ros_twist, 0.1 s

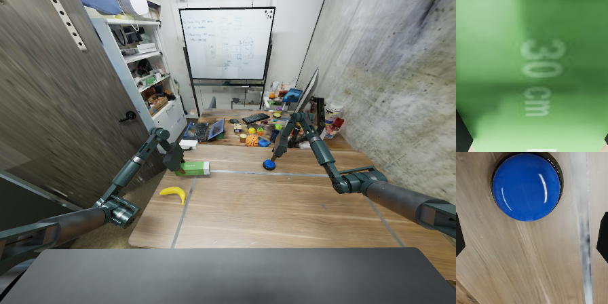R 680 -293 119, 5 13 -99, -94 34 0, 80. L 601 279 92, 0 -23 -97, 100 5 -1, 52. Base. Camera 106 0 721, 71 0 -70, 0 -100 -1

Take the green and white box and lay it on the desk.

right_twist: {linear: {x: -0.003, y: -0.010, z: 0.190}, angular: {x: 0.00, y: 0.00, z: 0.00}}
right_gripper: {position: 0.080}
left_twist: {linear: {x: -0.001, y: 0.007, z: 0.123}, angular: {x: 0.00, y: 0.00, z: 0.00}}
left_gripper: {position: 0.012}
cmd_vel: {linear: {x: 0.000, y: 0.000}, angular: {z: 0.00}}
